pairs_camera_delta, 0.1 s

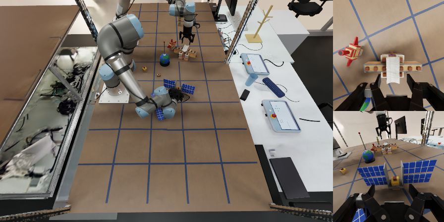R 72 -160 1124, 19 -57 80, 95 31 -1, 88. L 183 -630 1321, 2 49 87, 93 32 -20, 68. Camera 991, -1 -49 -87

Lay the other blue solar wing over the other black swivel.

R: position x=-6 y=+29 z=-17 rotation rx=-13.9 ry=-12.1 rz=+8.2 | L: position x=+0 y=+0 z=+0
